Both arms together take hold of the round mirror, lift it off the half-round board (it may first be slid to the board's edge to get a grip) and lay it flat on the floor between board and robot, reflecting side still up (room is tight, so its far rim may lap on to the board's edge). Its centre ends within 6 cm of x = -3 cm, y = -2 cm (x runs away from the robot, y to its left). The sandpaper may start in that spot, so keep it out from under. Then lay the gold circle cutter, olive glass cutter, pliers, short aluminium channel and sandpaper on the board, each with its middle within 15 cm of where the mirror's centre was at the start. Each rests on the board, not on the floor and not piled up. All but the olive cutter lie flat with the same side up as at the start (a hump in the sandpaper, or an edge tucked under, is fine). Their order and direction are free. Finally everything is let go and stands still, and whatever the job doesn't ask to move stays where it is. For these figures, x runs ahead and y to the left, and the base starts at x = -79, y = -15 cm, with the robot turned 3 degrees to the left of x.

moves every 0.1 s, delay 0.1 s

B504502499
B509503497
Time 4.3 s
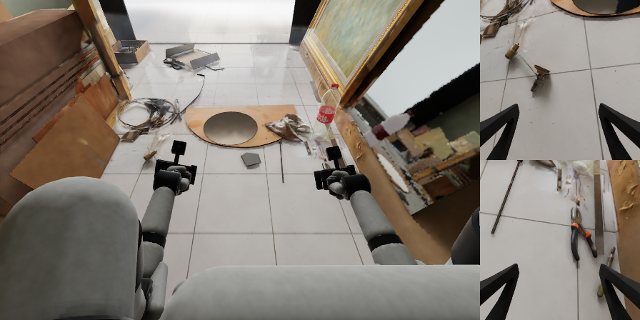C546 R585657382513567573597477503089e575602266 L441652385485564576597524499089e453602267

B514505495
B517506495
B518507495
B518507494
B518507494
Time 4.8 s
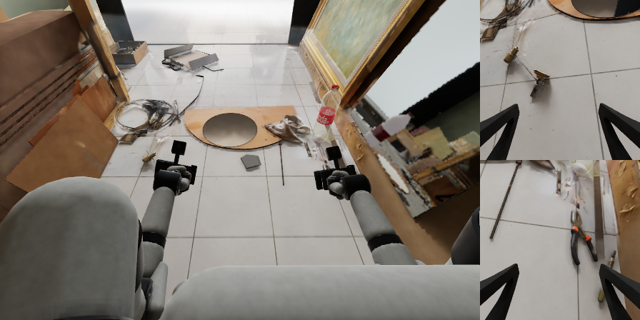C546 R583660382514567573597477503089e572604266 L439654386485564576597524498089e451604267

B518507494
B518507494
B518507494
B518507494
B518507494
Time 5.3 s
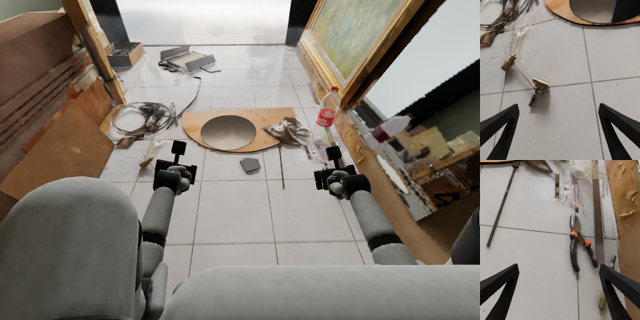C546 R585660382513567573597477504089e576604266 L441654384484564575597524500089e454604266

B518507494
B518507494
B517507494
B517507494
B517507494
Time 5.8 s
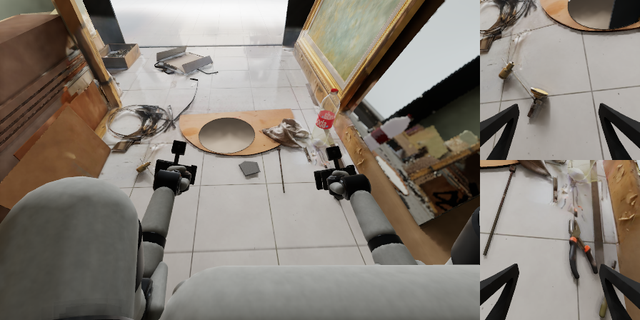C545 R582655381513567573597477503089e572600265 L439650384485564576597524498089e450600266

B518507494
B518507494
B518507494
B518507494
B518507494
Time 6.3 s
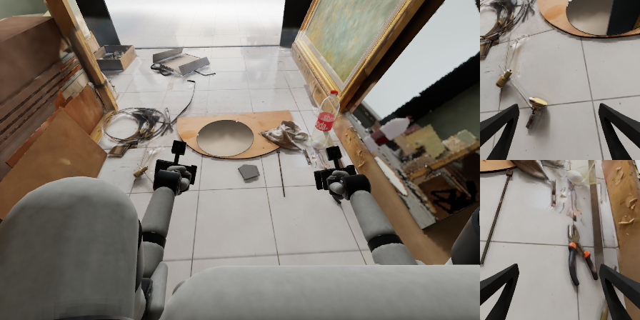C546 R585658384514567573597477503089e574602268 L442652388485564576597524498089e453602269

B518507494
B518507495
B518507495
B518507494
B518507494
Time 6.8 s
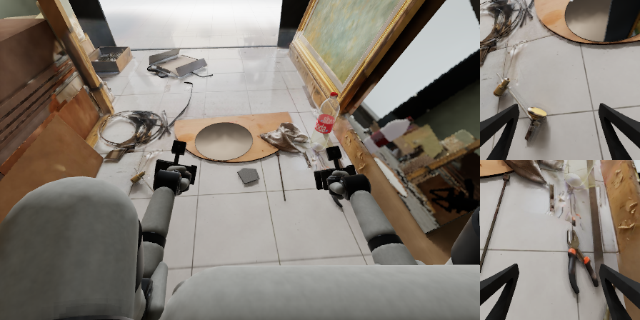C546 R588658384513567573597477504089e578602268 L444652387485564575597524499089e456602268

B518507494
B517507494
B517507494
B517506494
B518506494
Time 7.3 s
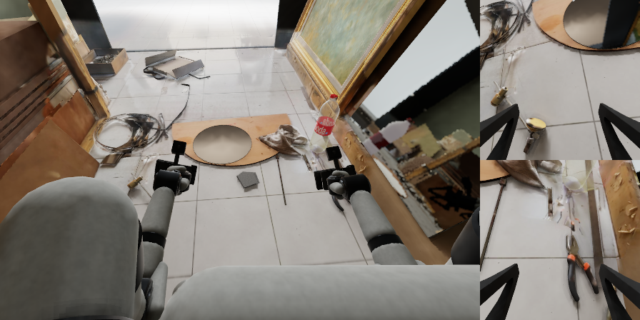C546 R587658384513567573597477504089e577603268 L443652386484564575597524499089e455602268

B518506494
B518507494
B518507494
B518507494
B518507494
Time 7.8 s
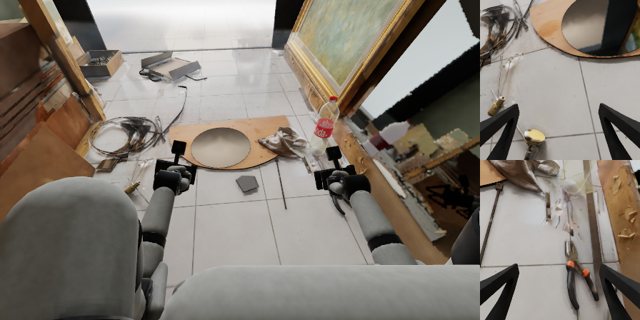C546 R587659386513567573597477504089e577604270 L443653388485564576597524499089e455603270

B518507494
B518507494
B518507494
B517507494
B517507494
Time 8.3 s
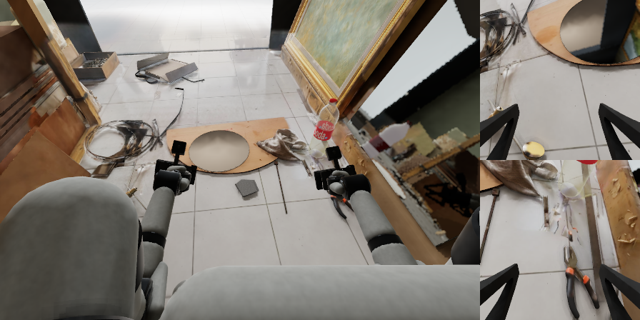C546 R583658382513567573597477504089e573603266 L439652384485564576597524499089e452602266

B517507494
B518507494
B518507494
B518507494
B518507494
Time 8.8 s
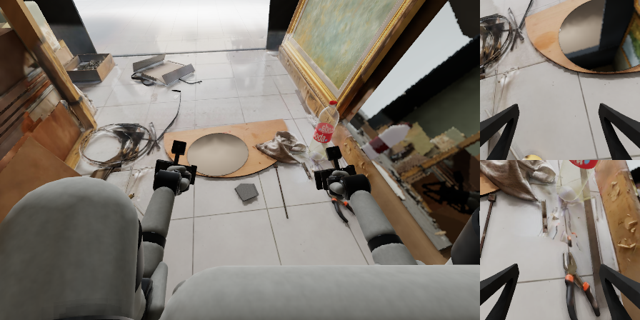C546 R585659384513567573597477503089e575603268 L442653387485564576597524499089e454603269

B518507495
B517507494
B517507494
B517507494
B518507494
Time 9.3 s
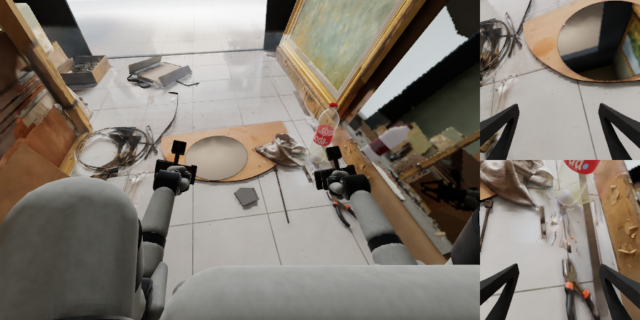C546 R583655382514567573597477502089e572600266 L440649386486564576597524498089e450599267

B518507494
B518507494
B518507494
B518507494
B518507494
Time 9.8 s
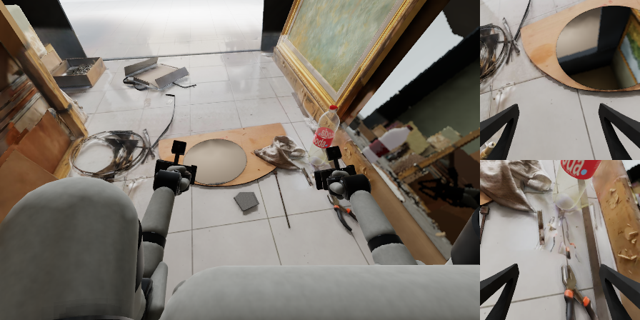C546 R584658383513567573597477503089e573602267 L440652386485564576597524499089e452602268

B517507494
B517507494
B517507494
B518507494
B518507495
